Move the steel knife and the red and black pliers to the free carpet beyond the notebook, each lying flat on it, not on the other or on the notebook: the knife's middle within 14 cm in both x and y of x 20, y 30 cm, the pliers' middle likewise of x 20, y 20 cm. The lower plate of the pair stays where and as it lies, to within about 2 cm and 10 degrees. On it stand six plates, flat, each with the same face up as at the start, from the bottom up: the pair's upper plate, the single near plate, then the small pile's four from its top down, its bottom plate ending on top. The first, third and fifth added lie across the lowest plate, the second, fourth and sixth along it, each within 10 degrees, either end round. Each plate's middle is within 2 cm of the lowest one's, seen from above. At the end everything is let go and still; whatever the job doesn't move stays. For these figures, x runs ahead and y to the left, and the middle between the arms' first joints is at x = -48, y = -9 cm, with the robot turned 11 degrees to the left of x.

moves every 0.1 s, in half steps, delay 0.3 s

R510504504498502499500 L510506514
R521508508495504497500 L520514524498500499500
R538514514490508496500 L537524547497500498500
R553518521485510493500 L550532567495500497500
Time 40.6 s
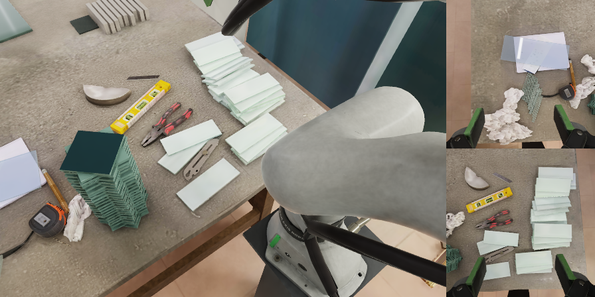C554 R504584395470588538580501560091e582540266 L359585288472587540580498560091e461541177

R557516526485512493500 L551532572496500495500
R567516532483512489500 L553536578496500495500
R575514538481512488500 L552536580497500493500
R581516541480514487500 L553538581497500493500
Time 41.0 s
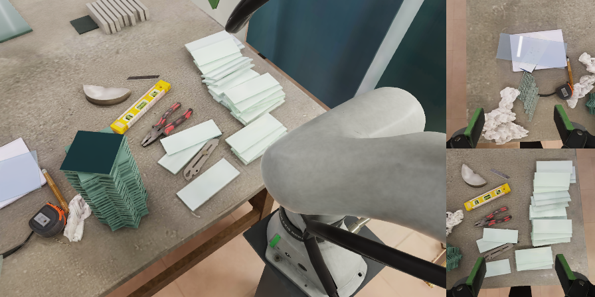C554 R507586395471589535582504557091e581539266 L364588293473588538580499560091e460540177

R567510537483510489500 L544530565496500495500
R570512539481510488500 L544530565496500495500
R577514539479512489500 L548528570497498493500
R588518544477514488500 L554528579497498493500
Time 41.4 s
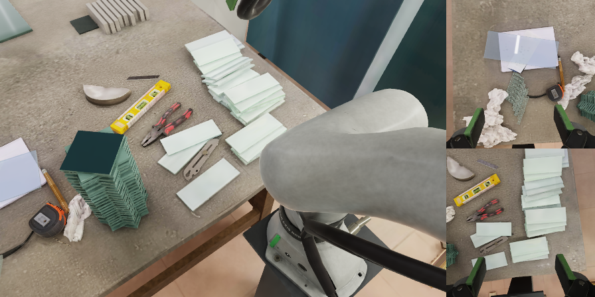C554 R518590399476593528587507550091e577535269 L373594304474590535580499560091e456534181

R575512538480512490500 L545522568497500493500
R577514539480512490500 L547522572497500493500
R580516538479512489500 L548524577495500492500
R588518541476514490500 L554528583495500492500
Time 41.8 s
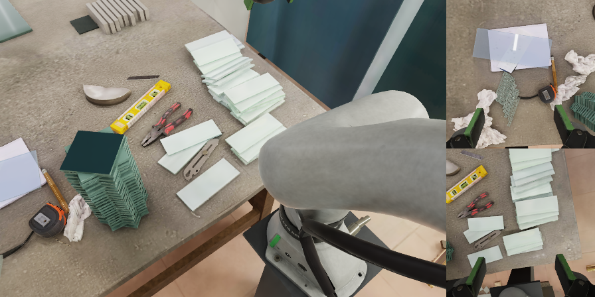C554 R527593403480596520590510542091e573530274 L380600312475591533580500560091e453529186

R577514536479512492500 L547522572497500493500
R574512537479510492500 L548526575497500493500
R573512534479510492500 L551526577495500492500
R578514534479512492500 L558530584496500491500
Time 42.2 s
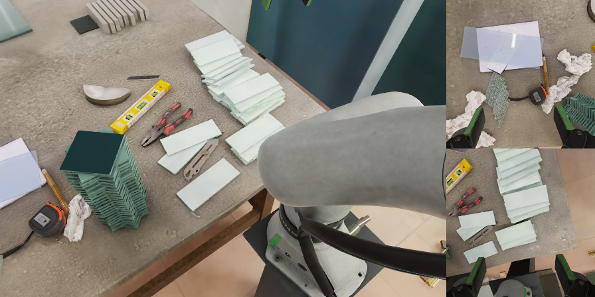C554 R537597407482598512593513534091e570524281 L386604321477592530580500559091e449524193

R566510530484510492500 L549524573498500492500
R558508527485508493500 L549526576498500492500
R553506524485506493500 L553528578496498491500
R552504523484506495500 L557530583495498492500
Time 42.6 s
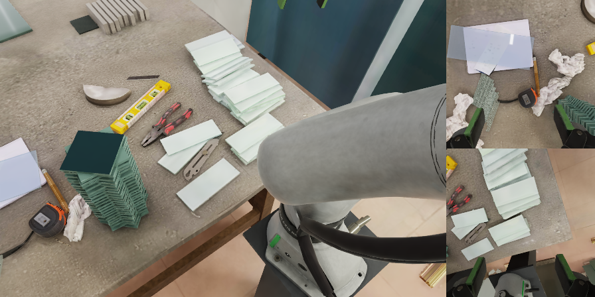C554 R546600411484599504595514526091e567520289 L393609329478594528581501559091e446520202

R545502519488504497500 L547524572497498493500
R539500517490502496500 L542526573496500495500
R531500515490502496500 L538528575496500495500
R528498513491502499500 L542532580495500497500
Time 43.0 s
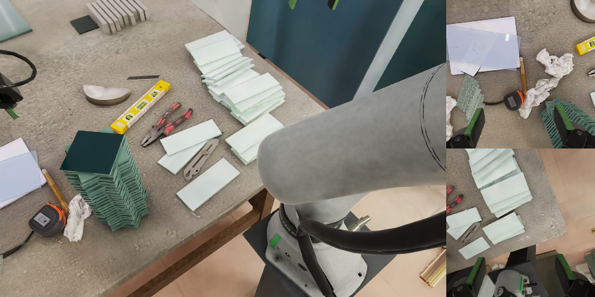C554 R552602414485599499597515521091e565518295 L402614339482595526581499559091e442517211

R524496510491502499500 L534526571
R521496511493500500500 L536528574494500499500
R518496509493500500500 L537528577495500497500
R515496510 L542532583495498497500
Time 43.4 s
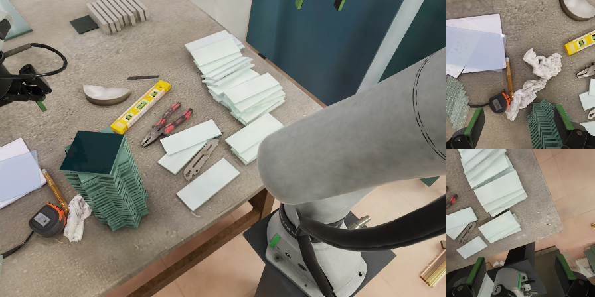C554 R555603415486599496597514519091e564517299 L409618347484596524581498559091e438515222

R512494507 L535526572
R510494506 L540530572495500497500
R510492506 L545532571493500496500
R510492506496500502500 L552534575493500496500
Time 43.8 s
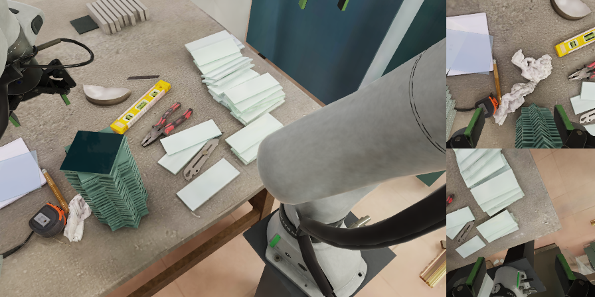C554 R557604415487599495597514518091e563516301 L415622355485596522581499559091e433514231

R508492505 L543528563493500496500
R508492505 L549532561493500496500
R506494506 L554534557493500496500
R506494506 L565538557492500497500
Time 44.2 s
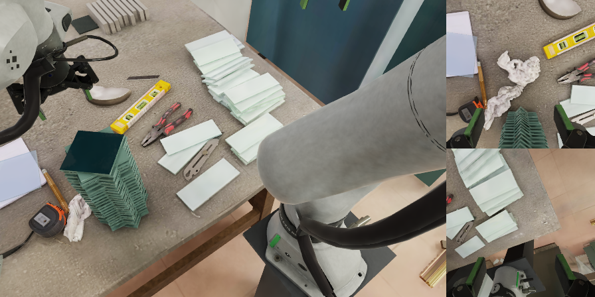C554 R558604416487599494598514517091e563516301 L423628364487597519581499559091e425515243

R506494506 L557532548492500497500
R504494505 L563534546493500496500
R501496506 L564538545493500496500
L570542543492500497500
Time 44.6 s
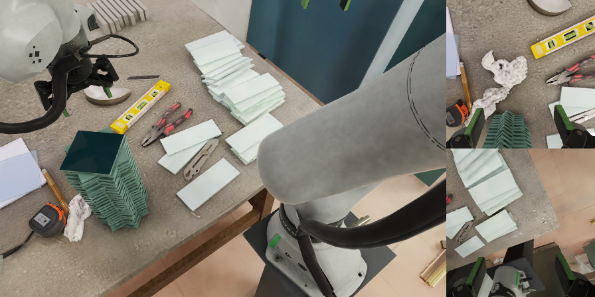C554 R558603416487599494597514517091e563516302 L431634370490598516581499559091e419519254

L558534536494500499500
L560536533494500499500
L562540529493500500500
L567544528493498500500
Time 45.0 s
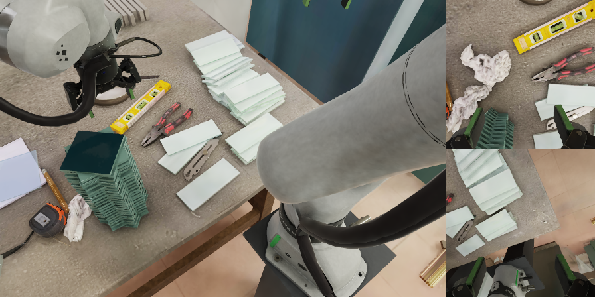C554 R559603417486599493597515517091e562515303 L442640375493599513581498558091e416523263

L557536526
L560538521494500501500
L561538515494500501500
L570542513494500501500
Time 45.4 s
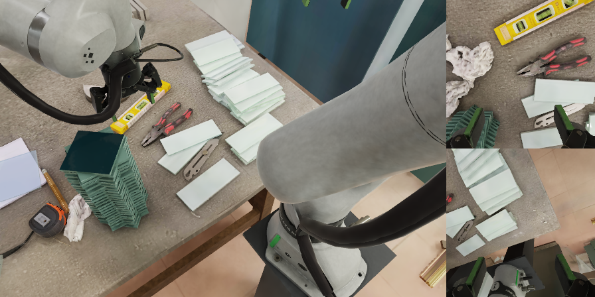C554 R559603417486599493597515517091e562515304 L451645376495599510581498558091e416527270

L556534512
L559536508497500501500
L561538505496500500500
L568542500
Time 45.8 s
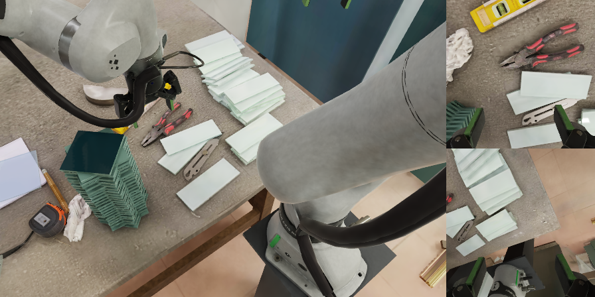C554 R559603417486599493597515517091e562515304 L463652376497600506581499558091e418532277

L556534504496500502500
L560536502496500502500
L559534504
L554534503496500502500
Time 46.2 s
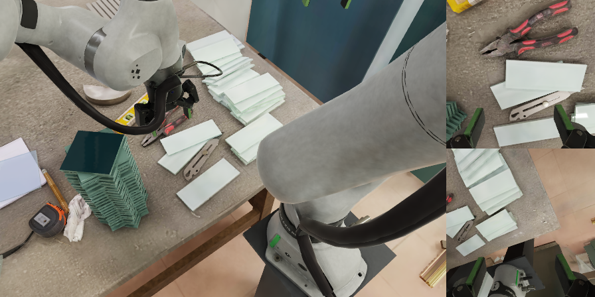C554 R559603417486599493597515517091e562515304 L473658374499600504581499558091e420536281

L542528505
L535522508
L528518508499498502500
L524516508
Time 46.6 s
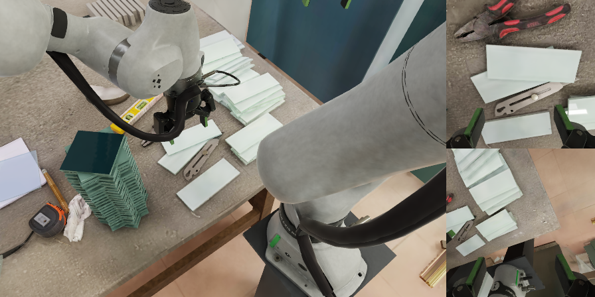C554 R559603417486599493597515517091e562515304 L483663372500600501582499558091e423540285

L519512507
L516510508
L515510510
L515508510
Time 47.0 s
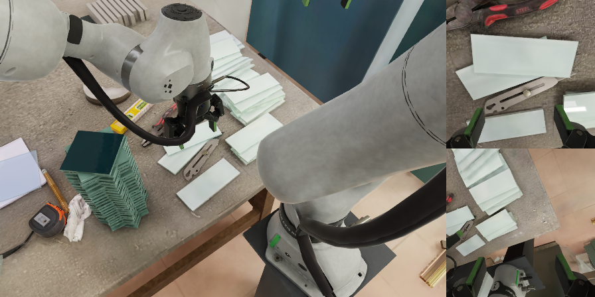C554 R559603417486599493597515517091e562515304 L487666372501600500581499558091e425542287

L514508511501500503500
L511508512
L509506513
L507506511
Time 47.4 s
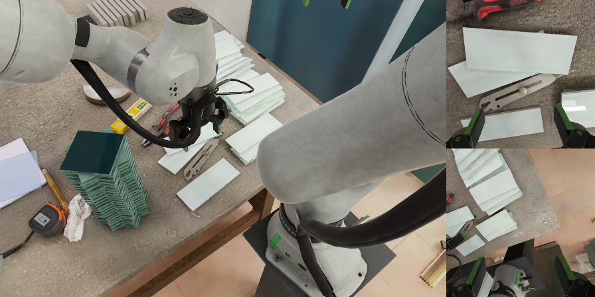C554 R559603417486599493597515517091e562515304 L489667371501600499581499558091e426543288

L504504512
L503502511
L500500512
L500500512
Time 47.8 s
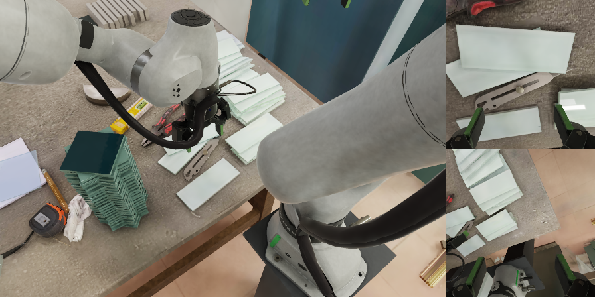C554 R559603417486599493597515517091e562515303 L491668371502600499581499558091e426544289

L498500511
L499500509
L501500506
hold
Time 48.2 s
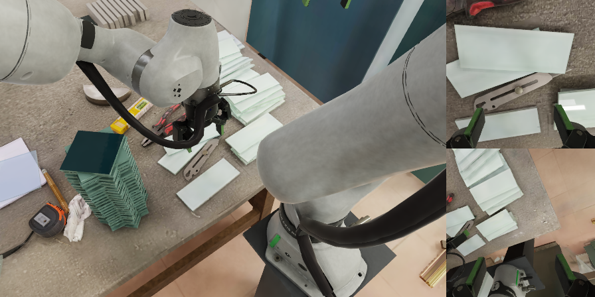C554 R559603417486599493597515517091e562515303 L491668372501600499581499558091e427544289

hold
hold
hold
hold
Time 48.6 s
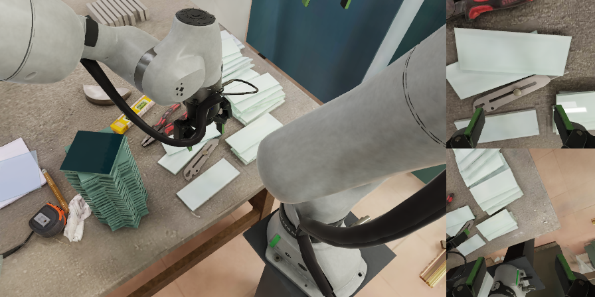C554 R559603417486599493597515517091e562515303 L491668372500600500581500558091e427545289

L499514494500500500460
L500530493500500500460
L500530493500500500460
L503534492500500500460
L504532493501500498466
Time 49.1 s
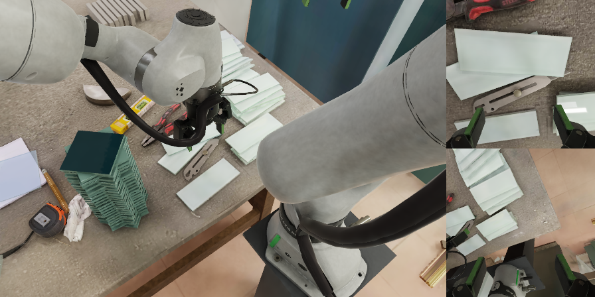C554 R559603417486599493597515517091e562516303 L490669372499600499581501558075e427546290

L505528496502500497476
L506522499502500497486
L504520500
L503518502
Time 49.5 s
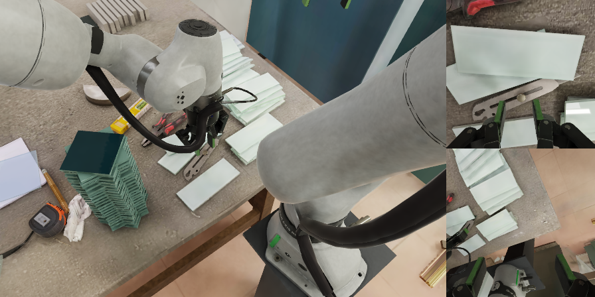C554 R559603417486599493597515517091e562516303 L490674371499600498581502558026e428547291

L503516502
L505514503
L505512503
L505510503
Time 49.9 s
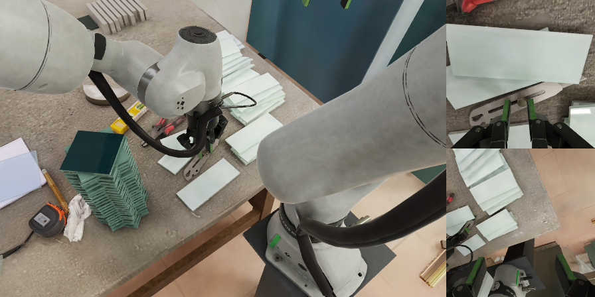C554 R559603417486599493597515517091e562516303 L490677371499600498581502558026e428549292

L507508504
L507506504
L505506503
L505506503
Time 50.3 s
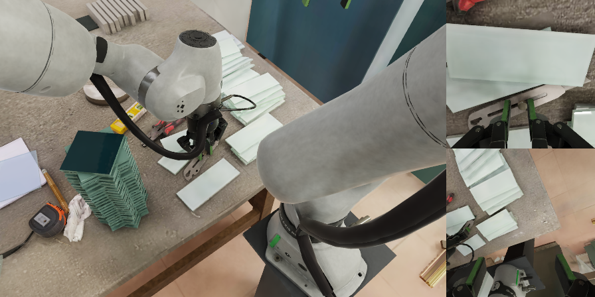C554 R559603417486599493597515517091e562516303 L490678371499600498581502558026e428549292

L505506503
L503506502
L503506499
L501504498
L500504496
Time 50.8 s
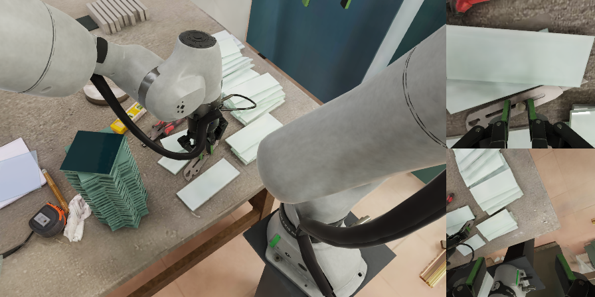C554 R559603417486599493597515517091e562516303 L490678371499600499581501558026e428550293

L500504496
L500504496
L500504496
L500504496
L500504496
L500502496
L500500496
L500500496500500500474
L500500496500500500474
L499500494500500500475
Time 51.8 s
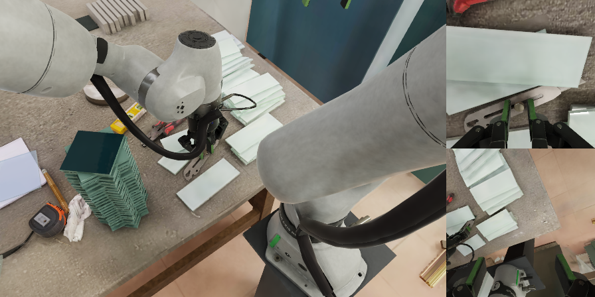C554 R559603417486599493597515517091e562516303 L491679372500600499581500558026e429550293

L495500492499500502487
L494500494499500502487
L494500494499500502487
L494500494
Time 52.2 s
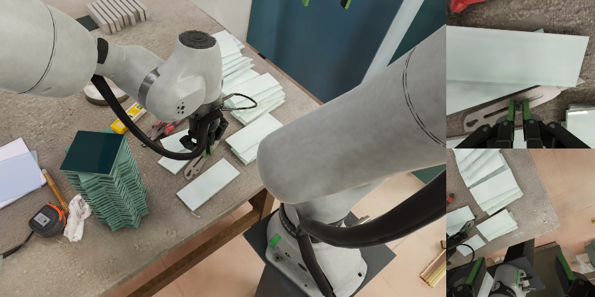C554 R559603417486599493597515517091e562516303 L491678372500600500581500558013e429550293

L494500494
L494500494
L494500494
L494498491499506502490
L495496490499510502490
L494496487499516502490
L493496484499522502490
L493496481497522501490
L493496481497520501490
L494496482497516501490
L493496484498514499490
L493482484498512499490
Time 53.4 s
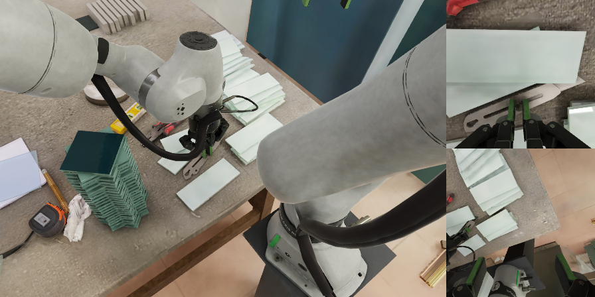C554 R559603417486599493597515517091e562516303 L491678371500600501585500553013e429549292

L494466487498510499490
L494442487498508499490
L494416491498506499490
L493402496
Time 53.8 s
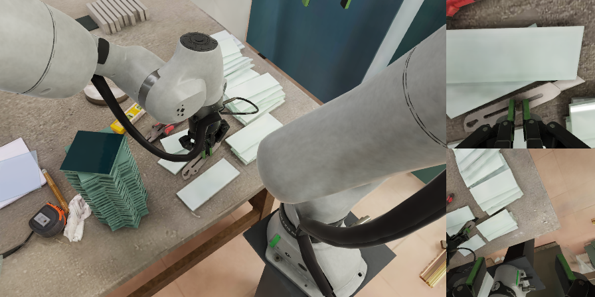C554 R559603417486599493597515517091e562516303 L491678371499600501587500549013e428548292

L494394499
L496404495
L498418492
L501438491495504497490
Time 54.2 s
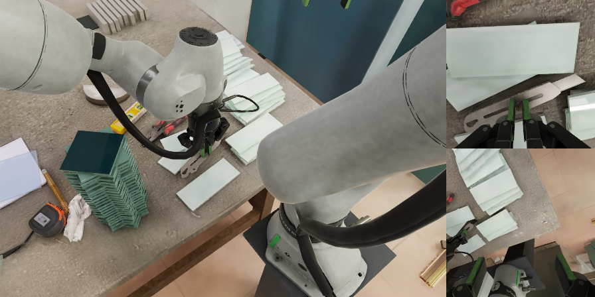C554 R559603417486599493597515517091e562516303 L491674370499600501587501549013e428546290

L501452491495504497490
L501458494496504495490
L503460495496504495490
L503460495496502495490
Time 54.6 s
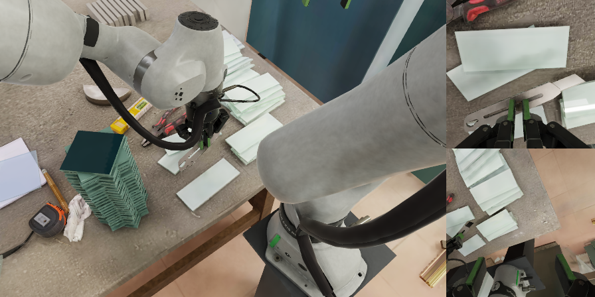C554 R559603417486599493597515517091e562516303 L490667370498600501588502548013e428543287

L505460496496502495490
L501462498
L500472500
L500484500
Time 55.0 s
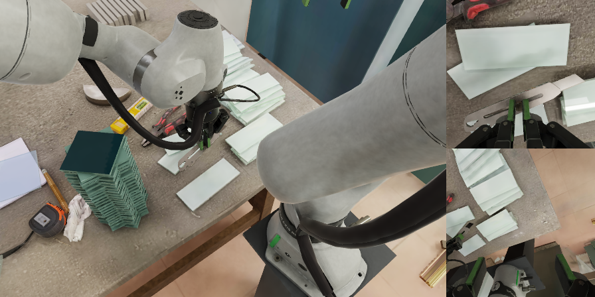C554 R559603417486599493597515517091e562516303 L490666369498600500588501548013e427542287

hold
L501506498
L501508498
L500508500
